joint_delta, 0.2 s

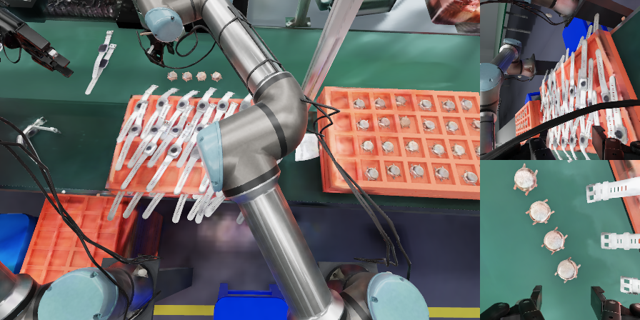R joints 119 -23 22 -96 -89 -35, 733 265 97, 11 8 -99, -90 43 -7, 59. L joints 109 -52 57 -45 -128 63, 535 457 258, -37 -78 -50, 22 45 -87, 53. Camera 72 -6 755, 39 1 -92, 2 -100 0

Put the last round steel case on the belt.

R500500504498500500501 L500500500500500500499
